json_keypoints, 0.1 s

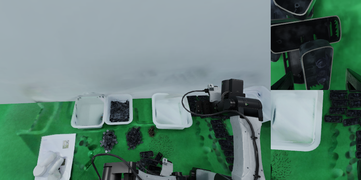R 274 -273 307, 49 1 -87, -1 -100 -1, 98. L 20 -33 48, 28 18 -94, -29 -92 -26, 59. Camera -55 77 884, 62 -2 -78, -4 -100 -1
{"right": {"points": [215.3, -273.6, 411.1, 274.8, -213.8, 307.3, 273.7, -332.0, 305.9]}, "left": {"points": [-13.9, -54.4, 160.7, 8.3, -69.3, 37.2, 31.2, 3.6, 57.9]}}

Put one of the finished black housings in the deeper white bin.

{"right": {"points": [215.3, -273.6, 411.2, 274.8, -213.8, 307.4, 273.7, -332.0, 306.0]}, "left": {"points": [-8.7, -49.6, 152.4, 13.3, -61.2, 28.6, 36.4, 10.5, 50.9]}}
